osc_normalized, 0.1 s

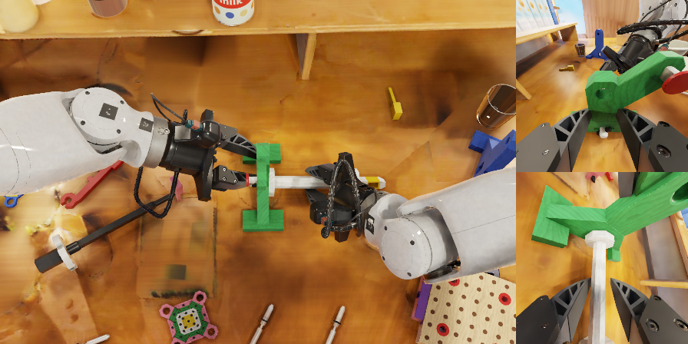R 417 -73 30, 62 47 -62, 71 -1 70, 32. L 421 32 91, -1 -86 -52, -100 2 -1, 44. Camera 94 39 784, 42 -1 -91, -4 -100 0

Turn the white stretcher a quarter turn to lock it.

[0.000, 0.000, 0.000, 0.000, 0.000, 0.000, 0.28, 0.000, 0.000, 0.000, 0.000, 0.000, 0.000, 1.00]
